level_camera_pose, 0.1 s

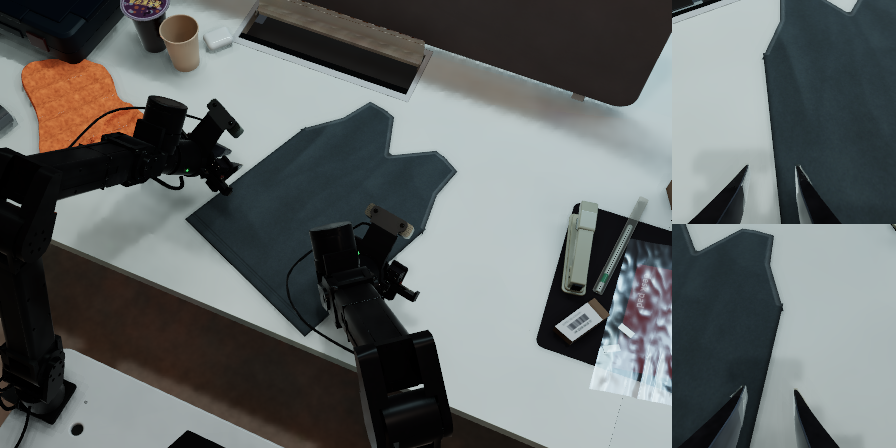R 86 1184 620, 42 68 61, 82 0 -57, 33. L -177 1184 814, 58 68 44, 60 1 -80, 33. Camera 1253, 0 87 50, 100 -1 0
R522796405542568561582500443033 L456796454558568544560501420033

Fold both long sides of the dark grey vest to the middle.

R521797406542569559582500442032 L457797454558570542558500418032
